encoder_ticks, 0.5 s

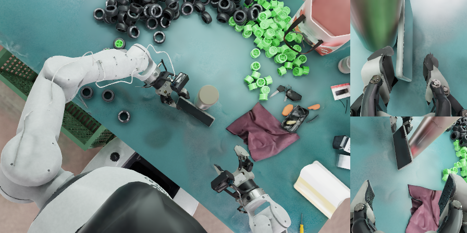R joints -100 -21 72 -120 -83 -28 -10, 301 -135 200, 32 83 -45, 89 -11 44, 99. L joints 38 -58 1 -50 62 -49 37, 364 95 47, -3 -92 -40, -97 -7 23, 39. Camera 255 45 1212, 4 3 -100, 62 -79 0
910,1813,2862,681,1098,1728,1935,99,2483,1392,2065,1483,2752,1493,2466,39

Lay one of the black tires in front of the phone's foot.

910,1813,2862,681,1098,1728,1935,99,2475,1434,2067,1462,2768,1478,2490,39
